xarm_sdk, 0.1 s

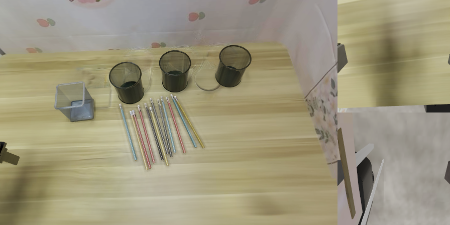R 414 -464 133, 1 1 -100, 4 -100 -1, 90. L 430 463 154, 3 1 -100, -8 -100 -1, 90. Camera 311 71 629, 44 3 -90, 2 -100 -2
right.set_servo_cartesian([413.5, -463.6, 133.4, -179.4, -0.6, 2.3])
right.set_gripper_position(848)
left.set_servo_cartesian([430.2, 462.5, 153.8, -179.1, -1.7, -4.9])
left.set_gripper_position(849)

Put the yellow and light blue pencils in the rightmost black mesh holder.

right.set_servo_cartesian([413.5, -465.5, 132.5, -179.4, -0.7, 2.3])
right.set_gripper_position(841)
left.set_servo_cartesian([449.2, 427.5, 149.7, -180.1, -2.4, -14.8])
left.set_gripper_position(840)
